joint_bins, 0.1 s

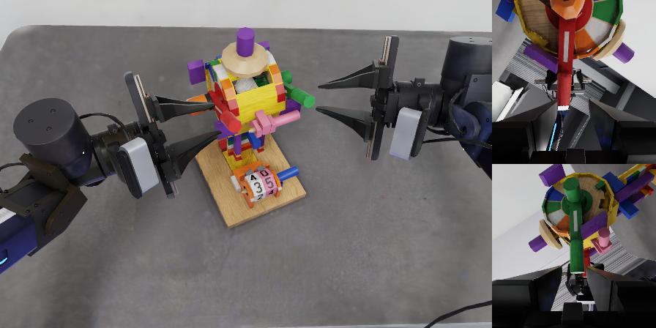R joints 2 87 69 -13 -74 -88, 357 -122 298, 20 97 -15, -56 -2 -83, 30. L joints -23 73 45 29 43 57, 310 41 301, 40 -92 -1, 52 22 83, 35. Camera 8 -2 700, 51 -2 -86, 0 -100 2

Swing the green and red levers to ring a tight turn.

128 128 128 129 128 128 90 127 128 126 130 127 130 99
